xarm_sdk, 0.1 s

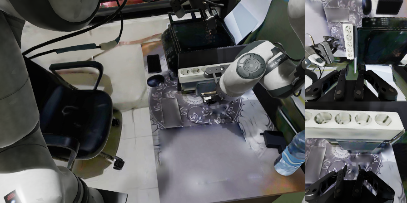R 474 -108 51, 42 12 -90, 28 -96 1, 45. L 610 -63 311, 13 -39 -91, 96 27 2, 36. Camera -103 -2 704, 64 18 -75, 17 -98 -9
right.set_servo_cartesian([474.0, -107.8, 50.7, 179.5, -25.9, 16.4])
right.set_gripper_position(425)
left.set_servo_cartesian([610.0, -63.2, 310.5, 178.7, 24.3, 105.3])
left.set_gripper_position(345)

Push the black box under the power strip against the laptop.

finish()
